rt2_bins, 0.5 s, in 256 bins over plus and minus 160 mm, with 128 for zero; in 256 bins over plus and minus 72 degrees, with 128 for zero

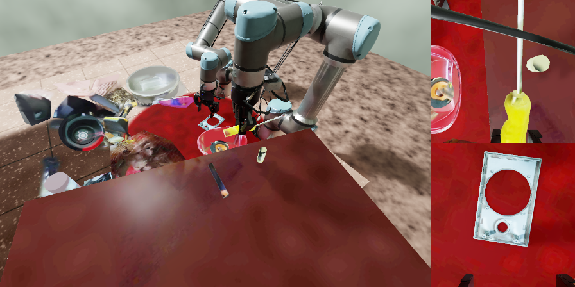R 303 23 147, 8 -3 -100, -42 90 -7, 78. L 400 411 432, -1 0 -100, 33 94 -1, 28. Camera 693 720 874, -34 -53 -78, -84 55 0

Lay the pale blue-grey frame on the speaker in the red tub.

0 128 127 128 128 129 127 29 128 128 128 128 128 128 255
